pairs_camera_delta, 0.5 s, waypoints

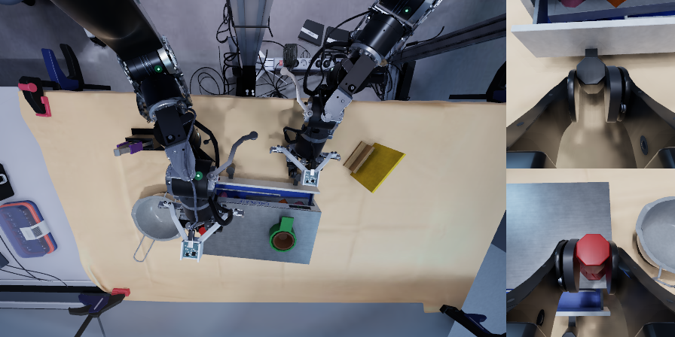R -104 128 460, -10 60 79, -99 -13 -3, 22. L 118 15 546, -8 65 76, -99 -11 -2, 21. Camera 553, -2 32 -95

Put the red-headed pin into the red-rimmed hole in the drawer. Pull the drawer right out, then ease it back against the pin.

R: position x=+13 y=-55 z=+8 rotation rx=-1.3 ry=-0.2 rz=-0.7 grip=-13 | L: position x=+10 y=-82 z=-31 rotation rx=-0.8 ry=-0.5 rz=+0.9 grip=-12
